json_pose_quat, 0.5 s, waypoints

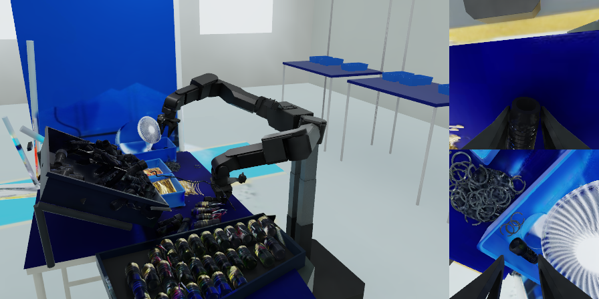R 675 -259 152, 25 -8 -96, 69 -69 24, 39. L 587 294 17, -10 -16 -98, 7 98 -17, 34. Base. Camera 1135 1658 777, -36 -87 -34, -93 38 0
{"right": {"position": [0.675, -0.259, 0.152], "rotation": [0.086, 0.913, 0.386, 0.103], "gripper": 0.039}, "left": {"position": [0.587, 0.294, 0.017], "rotation": [0.048, -0.040, -0.995, 0.083], "gripper": 0.034}, "base": [0.000, 0.000, 0.000]}

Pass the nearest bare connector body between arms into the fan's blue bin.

{"right": {"rotation": [0.086, 0.913, 0.385, 0.103], "gripper": 0.040}, "left": {"position": [0.585, 0.291, 0.018], "rotation": [0.049, -0.043, -0.994, 0.084], "gripper": 0.022}}
